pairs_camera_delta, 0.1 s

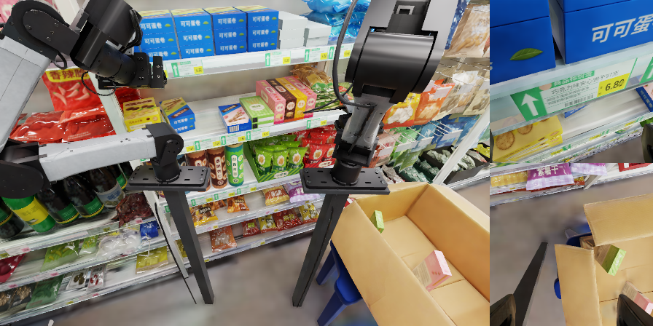R 329 -68 689, 9 57 82, 99 -15 0, 69. L -248 -204 546, 2 -13 99, 100 -1 -3, 98. Camera 419, -2 -76 -65

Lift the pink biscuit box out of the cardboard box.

R: position x=+59 y=+30 z=+2 rotation rx=-4.8 ry=-0.4 rz=+0.7 grip=-1 | L: position x=+0 y=+0 z=+0 rotation rx=+0.0 ry=+0.0 rz=+0.0 grip=+1
